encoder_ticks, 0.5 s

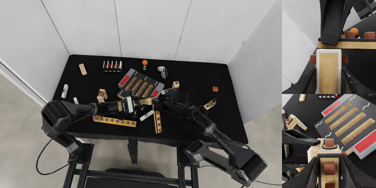R joints 35 55 -36 22 23 0, 218 -106 198, 55 60 -58, 47 -80 -37, 31. L joints -44 93 -34 38 -54 19, 227 -49 172, 29 -95 -11, -77 -17 -61, 31. Camera -158 -24 922, 50 0 -87, 3 -100 2
2452,2677,1638,2293,2308,2052,31,1551,3106,1661,2482,1432,2261,31

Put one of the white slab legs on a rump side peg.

2472,2679,1633,2218,2308,2130,0,1558,3094,1671,2490,1429,2252,46
